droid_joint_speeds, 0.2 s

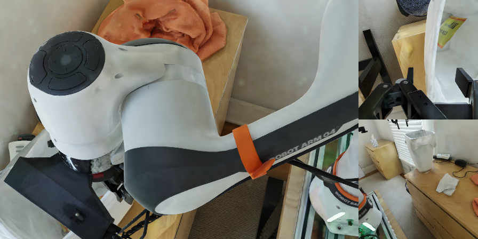R joints 10 -10 19 -117 0 111 133, 461 251 366, 6 -2 -100, 96 -27 6, 60. Camera 275 439 991, 15 -47 -87, -95 -31 0

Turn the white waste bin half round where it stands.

[0.01, -0.01, -0.01, 0.00, 0.00, 0.00, 0.00, 0.32]
